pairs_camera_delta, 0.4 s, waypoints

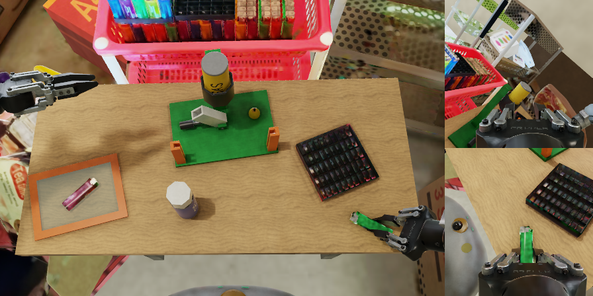R 289 149 810, -41 5 91, 50 -83 27, 21. L -201 -101 639, 93 -23 28, 36 42 -83, 33. Camera 1364, -4 -34 -94

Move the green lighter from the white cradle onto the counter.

R: position x=+0 y=+4 z=+8 rotation rx=-0.1 ry=+0.0 rz=-0.1 grip=-21 | L: grip=+1
